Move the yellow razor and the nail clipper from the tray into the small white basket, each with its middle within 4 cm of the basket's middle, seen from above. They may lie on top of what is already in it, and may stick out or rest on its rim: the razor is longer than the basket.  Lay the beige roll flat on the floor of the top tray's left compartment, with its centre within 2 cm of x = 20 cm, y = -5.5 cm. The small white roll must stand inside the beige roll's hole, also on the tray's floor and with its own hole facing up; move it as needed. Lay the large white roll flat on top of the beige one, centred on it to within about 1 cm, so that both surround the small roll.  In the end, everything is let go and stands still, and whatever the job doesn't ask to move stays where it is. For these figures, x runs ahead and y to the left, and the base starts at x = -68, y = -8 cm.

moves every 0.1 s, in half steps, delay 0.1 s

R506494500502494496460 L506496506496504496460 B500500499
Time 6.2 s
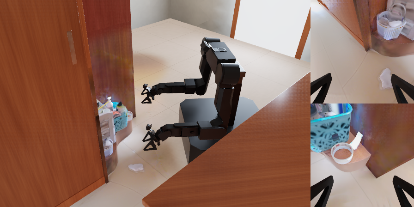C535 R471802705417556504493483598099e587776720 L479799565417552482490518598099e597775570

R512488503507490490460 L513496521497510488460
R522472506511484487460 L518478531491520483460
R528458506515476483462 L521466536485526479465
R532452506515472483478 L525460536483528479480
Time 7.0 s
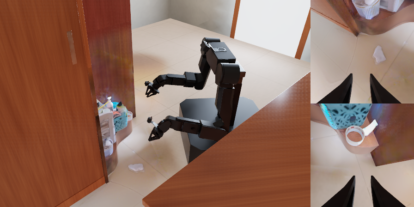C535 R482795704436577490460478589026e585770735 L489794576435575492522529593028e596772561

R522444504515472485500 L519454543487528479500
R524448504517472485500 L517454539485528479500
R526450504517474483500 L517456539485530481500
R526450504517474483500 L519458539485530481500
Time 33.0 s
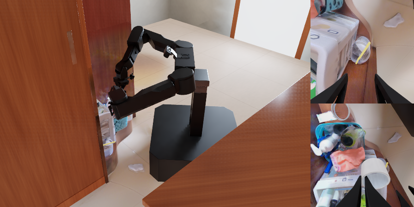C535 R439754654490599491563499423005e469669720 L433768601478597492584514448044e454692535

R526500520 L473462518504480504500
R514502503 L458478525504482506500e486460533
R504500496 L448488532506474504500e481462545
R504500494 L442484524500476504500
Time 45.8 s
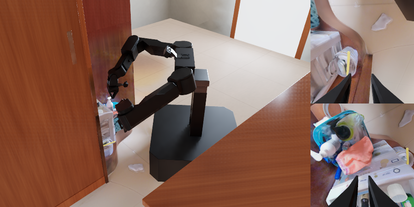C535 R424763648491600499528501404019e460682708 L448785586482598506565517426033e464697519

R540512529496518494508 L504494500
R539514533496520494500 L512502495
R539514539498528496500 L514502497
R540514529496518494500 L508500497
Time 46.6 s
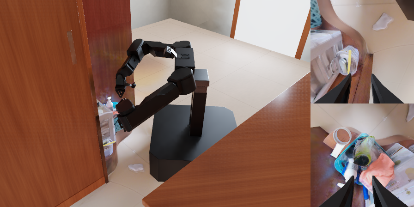C535 R438770664495600501491500400029e468694722 L448783586481598507565518427033e465698518

R533518540498532496500
R541530543496536494500
R542536547495536492500
R533536540494532496500
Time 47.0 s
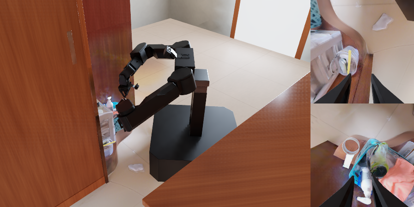C535 R444776673499600502469501405029e475704729 L448783586481598507566518427033e465698518

R527540542496530498500
R523534534498522498500e540538527
R514540531498522498500e536532519
R499546536498524502500
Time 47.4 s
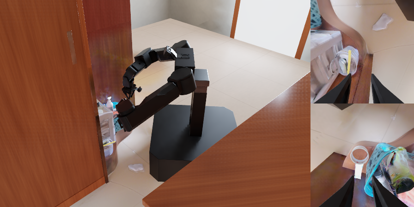C535 R450785680501600500453501412029e484716735 L448783586481598507566518427033e465698518

R503562546498528498500
R510544533500518496500
R498540526500518500500
R486548525498522504500
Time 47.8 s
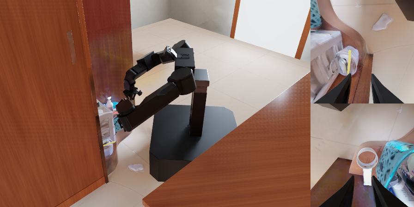C535 R452795686502600500441501419029e490724737 L448783586481598507566518427033e465698518

R494572531498528500500
R502550522500518498500e512522497
R495542510498512498500e500508496
R485536513500508502500
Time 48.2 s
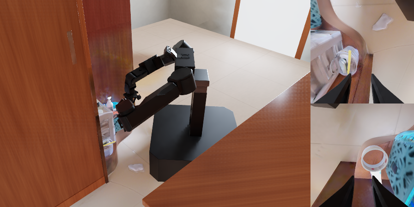C535 R452806690501600499431500428029e495730737 L448783586481598507566518427033e465698518

R490544521504510502500
R501544508500508498500
R500536500498506498500
R494518502
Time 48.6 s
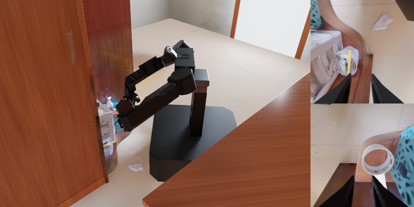C535 R450813693501600500427500431029e496732736 L448783586481598507566518427033e465698518

R498514502e492494499
R498516498e490492499
R500516504
R487508509
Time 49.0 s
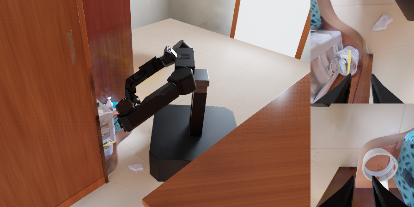C535 R452818693502600498427500432029e495733735 L448783586481598507566518427033e465698518

R486508507
R490510503
R492506499
R494502494
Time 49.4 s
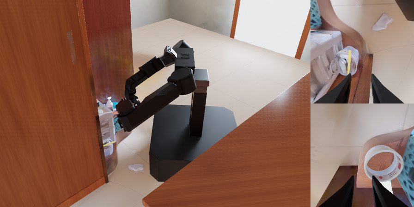C535 R451820695501600500426501433029e495733735 L448783586481598507566518427033e465698518

R494500494
R492498495
R494498494
R494498494
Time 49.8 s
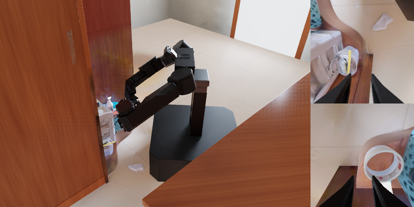C535 R451820694501600500426500433029e495733734 L448783586481598507566518427033e465698518

R494498498
R496498500
R496498500
hold
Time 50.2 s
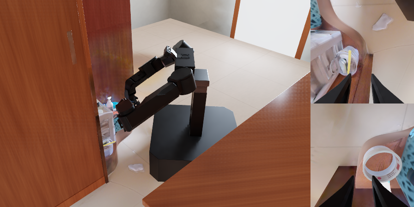C535 R450820694501600499426500432029e494733734 L448783586481598507566518427033e465698518

hold
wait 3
R498514500
R498526502
R502540504
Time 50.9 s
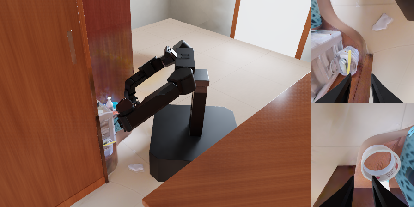C535 R449821694500600499426499432029e494733734 L448783586481598507566518427033e465698518

R506548504
R510548503
R518546503
R516530503
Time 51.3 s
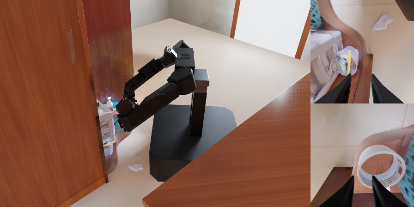C535 R447827694498600499426498432029e493735731 L448783586481598507566518427033e465698518

R514516503
R510510499500500498494
R512510499500500498494
R512508499500500498488
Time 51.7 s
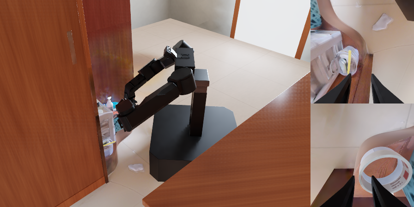C535 R448829694499600499426499433026e493736730 L448783586481598507566518427033e465698518

R512508499500500498488
R508508499500500498489
R504504500500500500492
R502502500500500500494
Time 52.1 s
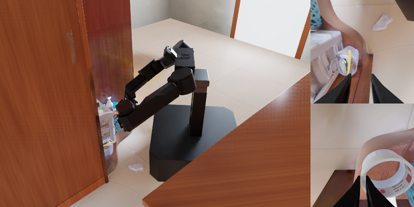C535 R449830694500600499426500432008e493736730 L448783586481598507566518427033e465698518

R502502500500500500495
R502502500500500500495
R502502500500500500495
R502502500500500500504
hold
R506480502
R508458503
R514418497
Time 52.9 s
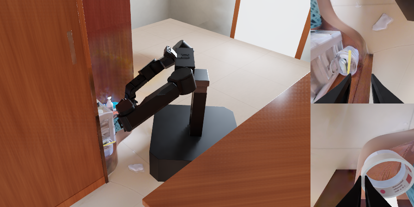C535 R451829694501600501426501432006e494736731 L448783586481598507566518427033e465698518

R514386503
R516370497496498504500
R515368491496498506500e525458544
R513368485497496508500e517456539
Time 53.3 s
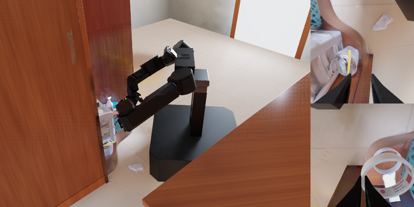C535 R458811695505600501426505433006e499730739 L448783586481598507566518427033e465698518

R508364493499496508500
R499366484499498508500
R485372489505500510500
R479394465504500506500
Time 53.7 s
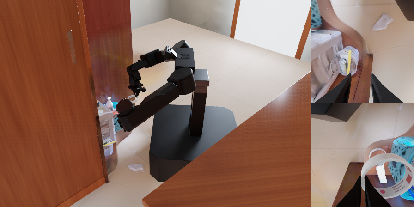C535 R462785689504600498426501433005e498718744 L448783586481598507566518427033e465698518

R470406452506498506500
R464428447506496506500e421398462
R463452437502494504500e428426451
R469464440502494500500
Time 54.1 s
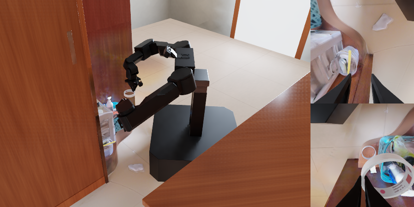C535 R458770681502600500424501435005e487700742 L448783586481598507566518427033e465698518

R475474462
R463474465
R461474455
R449470440
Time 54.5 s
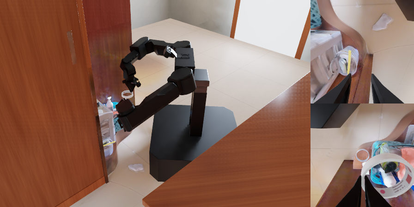C535 R454765670503600500427502432005e476693733 L448783586481598507565518427033e465698518

R463476455
R461482463e466466454
R457482457e464464447
R442474444
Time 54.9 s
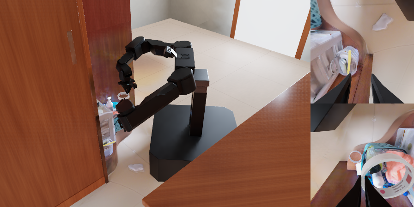C535 R448763661503600500427503432005e469689724 L448783586481598507565518427033e465698518

R458478453
R457486461
R453488457
R442486444
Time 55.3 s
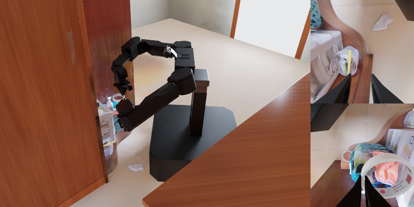C535 R441761651502600501427502432005e463686713 L448783586481598507565518427033e465698518

R455484455
R451486462
R445488458e479482439
R432490445500504504500e476484422
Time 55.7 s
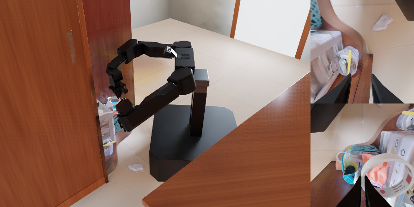C535 R434761642504600501427503432005e458686702 L448783586481598507565518427033e465698518

R451486458
R449492466500504504500
R450494470
R449496462498508502500e490492443
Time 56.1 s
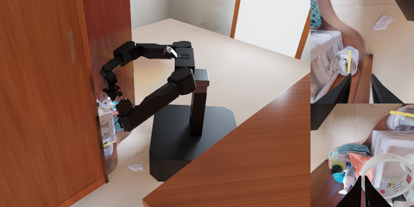C535 R425761634502600502428503431005e455685690 L448783586481598507565518427033e465698518

R465498459e492488442
R468494476
R471488492
R475490494
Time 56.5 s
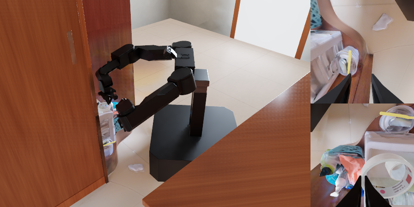C535 R420762627503600502427503432005e453686680 L448783586481598507565518427033e465698518

R479490488e500474474
R483492481e500468468
R479488494504498506500
R475484494
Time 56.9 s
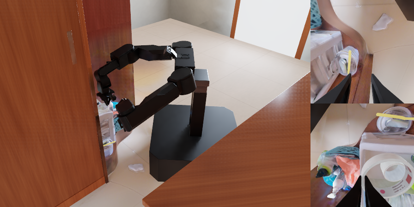C535 R418763625503600500427503432005e453684676 L448783586481598507565518427033e465698518

R477488492
R481490487e502472468
R489488487e502470476
R486486507506500506500
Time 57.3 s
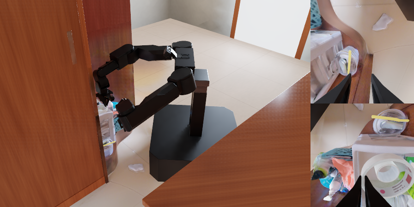C535 R416763622504600499426502432005e453683672 L448783586481598507565518427033e465698518

R488486505
R490486503
R490486503
R490486503
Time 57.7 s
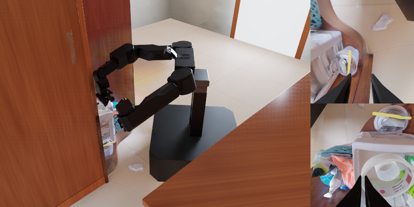C535 R415763623503600501427503432005e453681670 L448783586481598507565518427033e465698518

R490488503
R494492502
R498498502
hold
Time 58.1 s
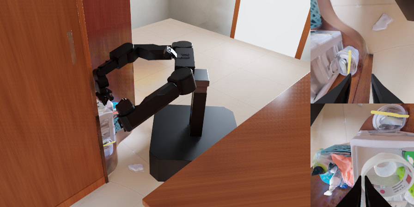C535 R414761623502600501426502433005e453680670 L448783586481598507565518427033e465698518

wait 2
R500504498
R498508496
R498524498
R498538498e501510482
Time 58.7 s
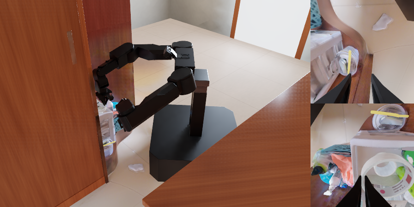C535 R414761623501600501426501433005e453680670 L448783586481598507565518427033e465698518

R506552494e500516478
R508556501506498500500
R506546500
R506544502
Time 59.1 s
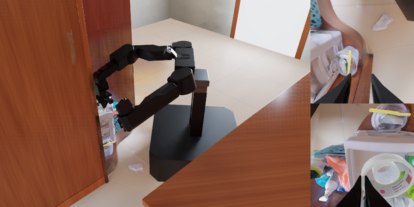C535 R413767622500600500426500433005e453682668 L448783586481598507565518427033e465698518

R504532500
R506526498
R506520498500498498514
R504516500500498498507e501502488
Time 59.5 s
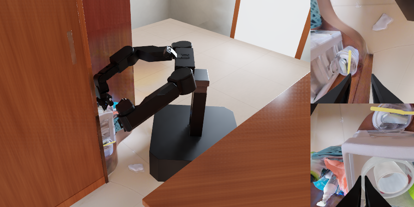C535 R413771623501600500426501433007e453685667 L448783586481598507565518427033e465698518

R504514500e501500488
R504510500
R502500494
R502500496
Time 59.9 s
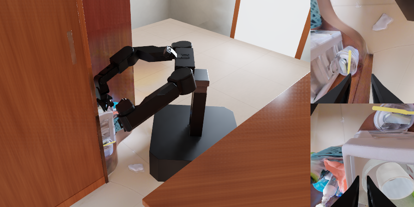C535 R414773623502600500426502432013e453685666 L448783586481598507565518427033e465698518

R502502496
R500482498
R500462500
R502446504
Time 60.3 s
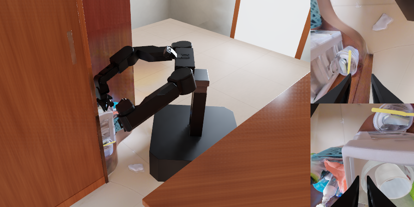C535 R414772623502600500426502433013e453683666 L448783586481598507565518427033e465698518

R507446510
R527468534
R541486559
R534500550e504480560
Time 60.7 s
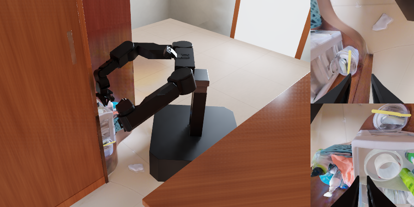C535 R416763625500600501426501433013e454677671 L448783586481598507566518427033e465698518

R537502545e506480552
R544504549
R561506566
R538508557
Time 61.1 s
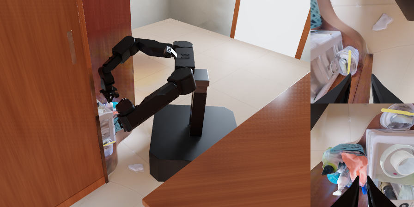C535 R421762631500600499426500432013e455673681 L448783586481598507565518427033e465698518

R538510547
R540514547
R553518566
R534516556e515520565
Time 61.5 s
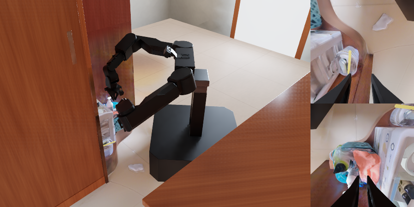C535 R428763643501600500426500432013e457673694 L448783586481598507565518427033e465698518

R536520549502500498518e517526561
R542528547498500498518
R553532560498498496511
R536522547
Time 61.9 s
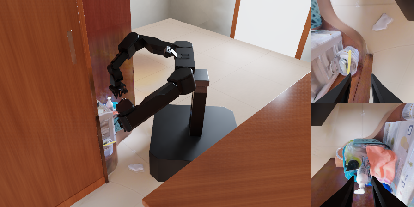C535 R434766654500600502426501433029e460675705 L448783586481598507565518427033e465698518

R535524542
R539528545
R553536562
R538526547
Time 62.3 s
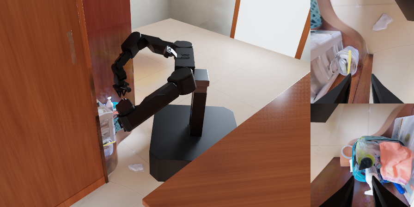C535 R438769662500600502426501432029e464677713 L448783586481598507565518427033e465698518

R535528538496500498500
R533538542
R547548559
R535534543
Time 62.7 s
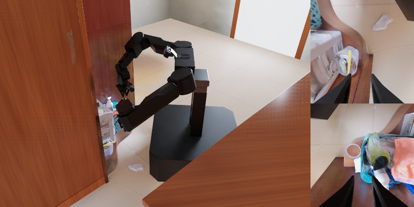C535 R443775672498600500426499432029e469682723 L448783586481598507565518427033e465698518

R529538534e524536532
R525552536e524544530
R536566545
R525542538
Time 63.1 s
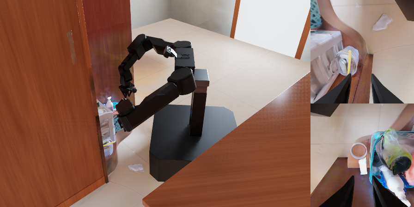C535 R446783680499600500427499432029e473688729 L448783586481598507565518427033e465698518

R516546529
R508562527
R517582537
R516558529504502496500
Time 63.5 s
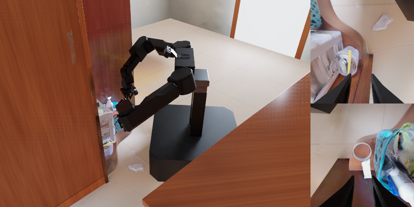C535 R447792684498600498427498431029e475693732 L448783586481598507565518427033e464698518

R510554527
R502564524
R509584535502504496500
R514562523502502494500e504544496
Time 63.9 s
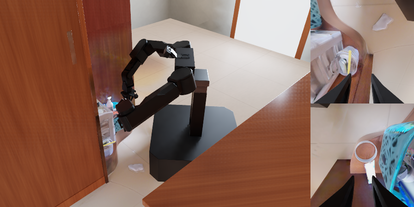C535 R447800688498600498427497432029e476698731 L448783586481598507565518427033e464698518

R509554517e504542496
R503552512
R503556512
R507548512
